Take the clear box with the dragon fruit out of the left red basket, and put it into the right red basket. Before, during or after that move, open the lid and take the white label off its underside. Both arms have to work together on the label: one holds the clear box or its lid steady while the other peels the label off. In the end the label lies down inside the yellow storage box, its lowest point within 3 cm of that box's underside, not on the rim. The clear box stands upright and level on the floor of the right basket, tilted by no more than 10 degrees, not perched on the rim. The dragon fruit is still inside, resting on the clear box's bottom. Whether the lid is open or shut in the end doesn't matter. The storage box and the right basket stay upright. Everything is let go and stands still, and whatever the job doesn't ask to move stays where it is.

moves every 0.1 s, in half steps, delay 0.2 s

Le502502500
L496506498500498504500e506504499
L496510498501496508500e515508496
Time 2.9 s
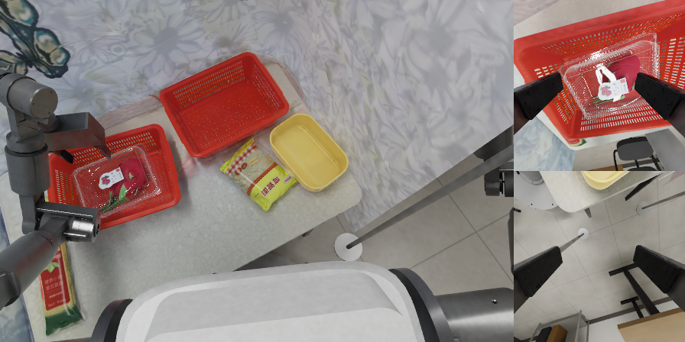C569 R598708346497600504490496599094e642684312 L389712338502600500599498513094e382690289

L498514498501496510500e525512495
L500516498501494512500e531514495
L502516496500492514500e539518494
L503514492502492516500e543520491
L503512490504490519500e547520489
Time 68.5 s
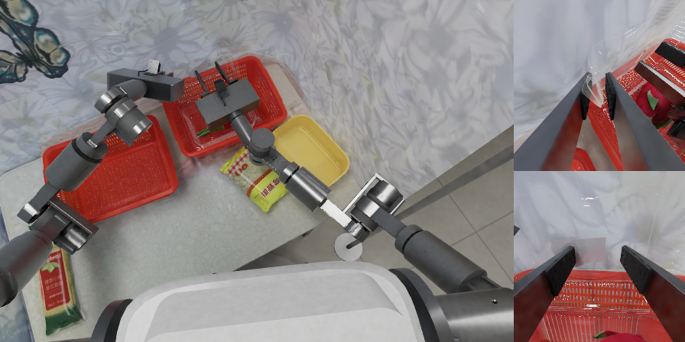C569 R463711410451502587587499549058e563700291 L437704400513570571598502480016e381687293

Re495502493 L488500501
Re506500505 L488500501
Re497500494 L488500503
R504498504 L488500503
L488500503
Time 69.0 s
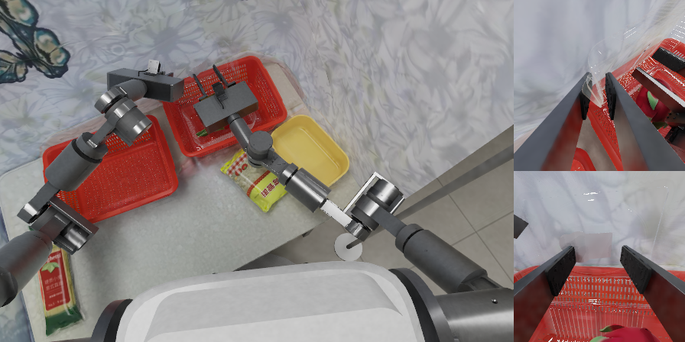C569 R462712409451502587587499549058e564700292 L437704400513570571598502480016e381687293

L488500503
L488500501
L488500501
L488500503
L488500503
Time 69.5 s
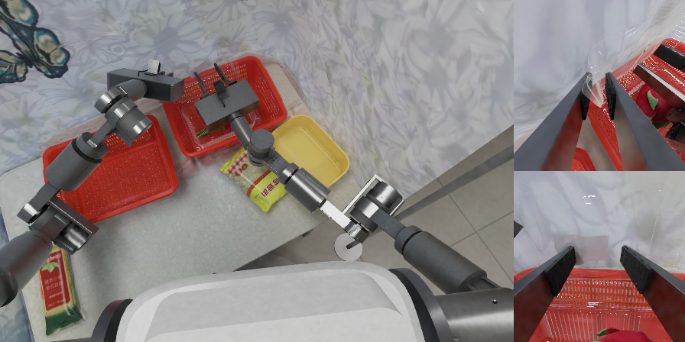C569 R463711410451502587587499549058e563700290 L437704400513570571598502480016e381687293

L488500503
L488500503
L488500503
L488500503
L490500501
L488500501
R502500496500500500514 L490500501
R503500492500500500509 L492500499
R505502492500500500508 L494500499
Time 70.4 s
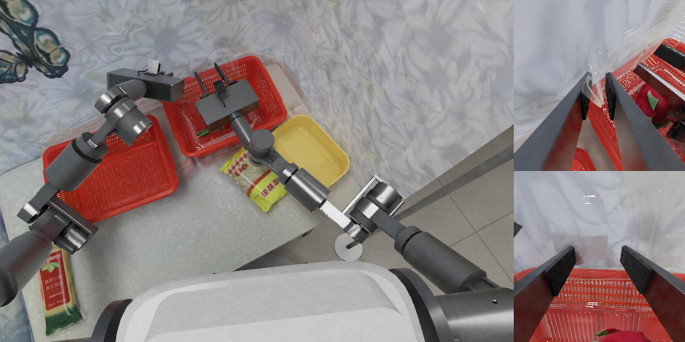C569 R463711410451502587587498549063e563700290 L437704400513570571598502480016e381687293

R505500494500500500507 L496500500
R505500494498500500511 L496500498
R505500492498500500509e517504508 L496500498
R505502492500500500512e519504510 L498500498
R505502494500500500510 L500498498
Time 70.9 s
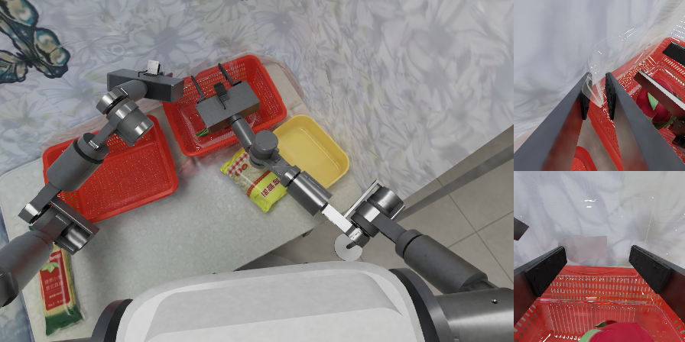C569 R464711407451503587587498549083e564702288 L437704399511570571598503482016e381687293

R502500496 L502498498
L504498496
L502498498
Re505498509
Re505498509
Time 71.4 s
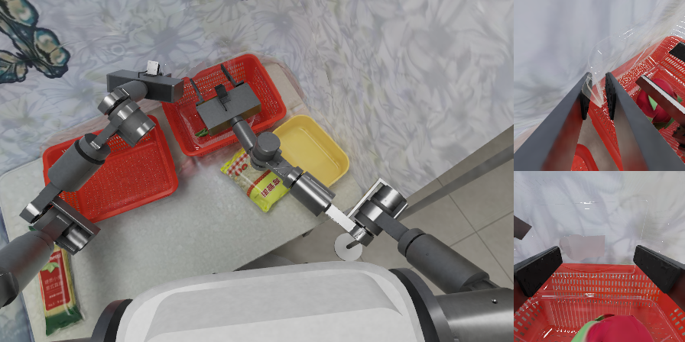C569 R464711406451502587587498549094e566703289 L436705399509570571599504484016e382687293

hold
hold
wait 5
R488496501503500494500
R476492499505500489500
R472488499507500489500
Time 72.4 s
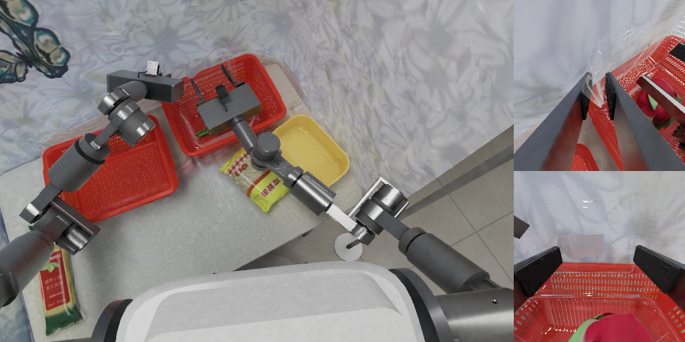C569 R465711407451503587587498549094e566702290 L436705399509570571599504484016e382687293

R472490499507500491500
R478492502505500491500
R481492506503498492500e494484521
R487496511e499484526
R491496511
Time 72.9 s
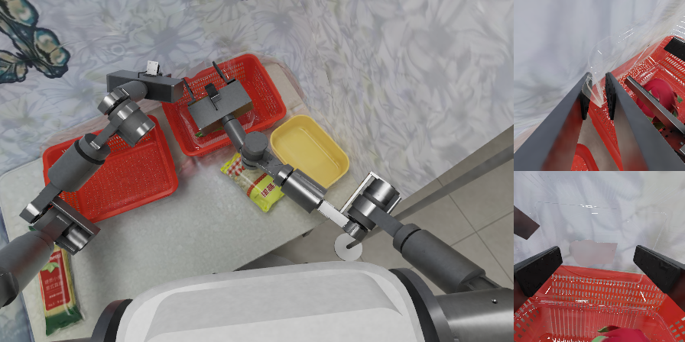C569 R458709407451503587586487549094e561699292 L436705399509570571599504484016e382687293

R493498511502500498494
R493498511502500498494
R493498511
R492498513
R495498508
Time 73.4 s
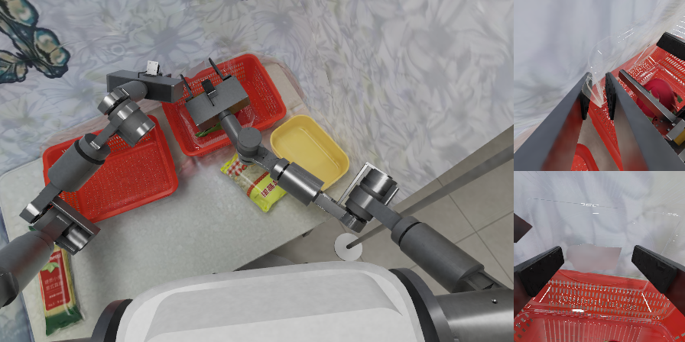C569 R456709410451503587586486549089e560695296 L436705399509570571599504484016e382687293

hold
hold
hold
R498498500500500498492
R496498500500500498492
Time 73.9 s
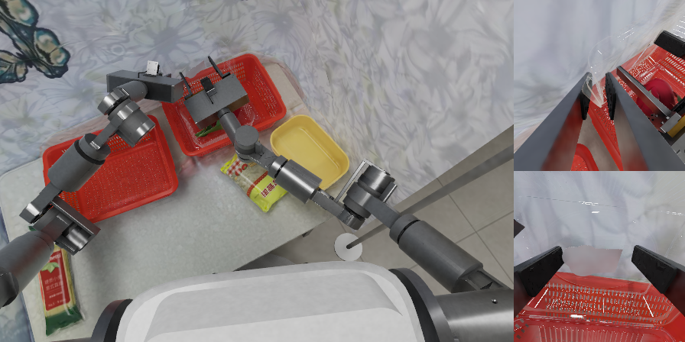C569 R456709411452503587586486548089e558693297 L436705399509570571599504484016e382687293

R494500499500500500492
R496500502500500500494
R498498502500500500491
R498500500500500500492
hold
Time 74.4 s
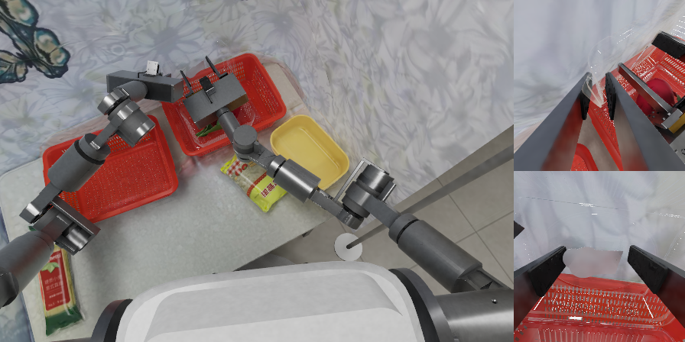C569 R455708412452503588586484548078e558693297 L436705399509570571599503485016e382687293

hold
hold
hold
R500500500500500500492
R500500500500500500492
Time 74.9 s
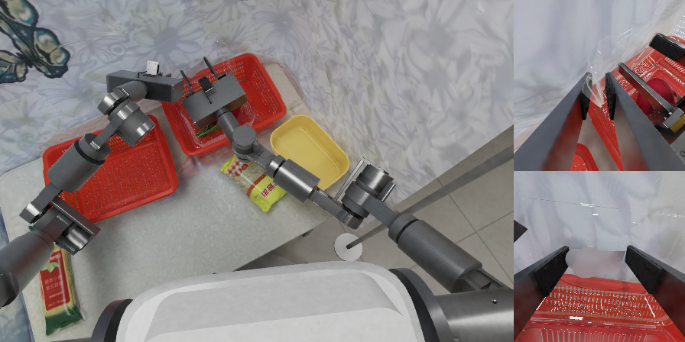C569 R455708412452503587586485548071e557692297 L436705399509570571599503484016e382687293

R500500500500500500495
R500500500500500500495
R500500500500500500495
R500500500500500500505
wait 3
R502498498495500509500
R504498496490500519500
R504496496485502525500
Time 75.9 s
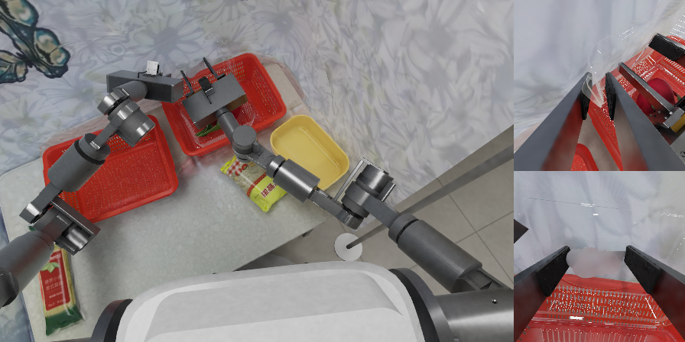C569 R455708411451503587586485549069e557693297 L436705399509570571599503484016e382687293

R504498496483502528500
R504498496485500526500
R506498497487500523500
R506498497487502525500
R504498496485502528500e511504505
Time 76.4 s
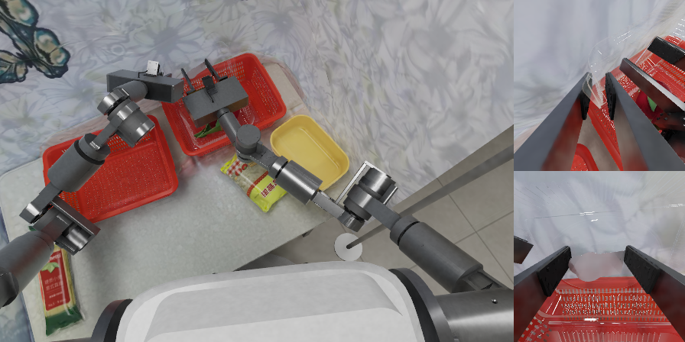C569 R455707410451503587587506549068e559694296 L436704399510570571599504483016e382687293

R504498496485500526500e513504508
R506498497488500521500
R504500498493502511500
hold
hold
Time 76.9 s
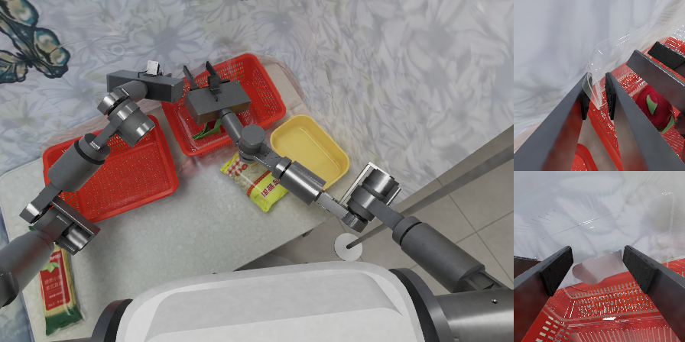C569 R457706410451503587583531546065e561696296 L436704399509570571599503484016e382687293

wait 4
R511500487491506505500
R523500474483510510500
R534508484476514513505
R537510492472516515500
R540514498470516515504e510504503
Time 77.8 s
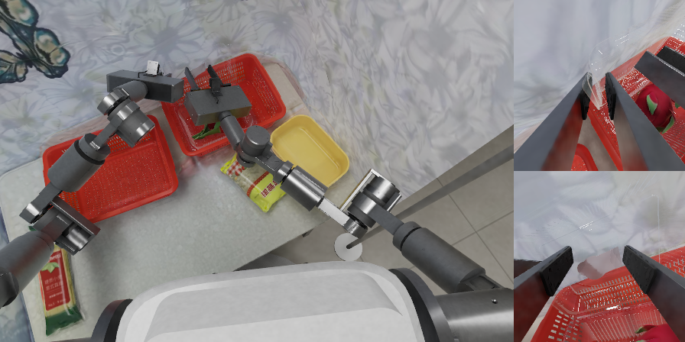C569 R460706406455508589584539538063e561698293 L436704399509570571599503484016e382687293

R540514502470516517500e511498511
R528514503470514519505
R508512499471510521500
R494510495471508523506
R487508492469508523500e490482519
